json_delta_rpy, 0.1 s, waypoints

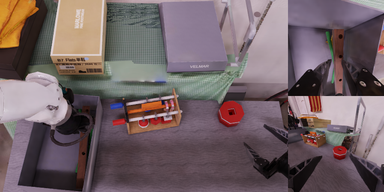R 321 -323 -3, 75 58 -31, 61 -79 0, 88. L 349 192 -35, 3 -22 -97, -4 -97 22, 33. Camera 24 3 876, 44 0 -90, 1 -100 0

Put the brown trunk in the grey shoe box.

{"right": {"position": {"x": 0.1, "y": -0.1, "z": 0.5}, "rotation": {"roll": 0.2, "pitch": 0.2, "yaw": 0.4}, "grip": 1.00}, "left": {"position": {"x": 5.4, "y": 0.1, "z": 36.3}, "rotation": {"roll": -0.3, "pitch": -0.5, "yaw": -5.1}, "grip": 0.38}}
